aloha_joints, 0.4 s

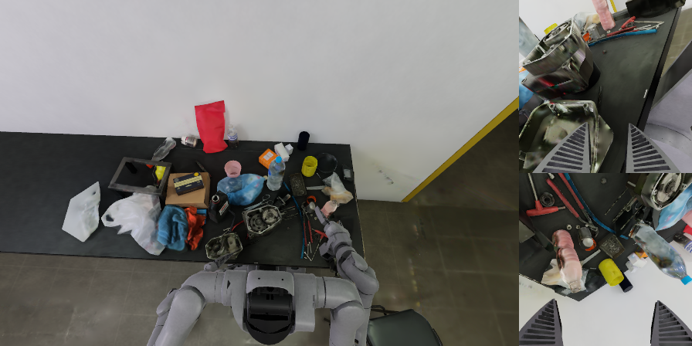R joints -123 -3 40 -168 -62 60 71, 354 -261 323, 78 5 -62, 31 83 46, 119. L joints 153 24 -16 -115 24 -30 -25, 194 177 65, 59 -57 -57, -81 -41 -43, 47. Camera -97 23 1524, 48 2 -88, 4 -100 0
[2.675, 0.423, -0.278, -2.004, 0.418, -0.518, -0.430, 0.39, -2.151, -0.051, 0.703, -2.934, -1.090, 1.051, 1.240, 0.99]

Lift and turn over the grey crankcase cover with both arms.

[2.614, 0.424, -0.246, -1.956, 0.434, -0.508, -0.427, 0.40, -2.151, -0.051, 0.703, -2.934, -1.090, 1.051, 1.240, 0.99]
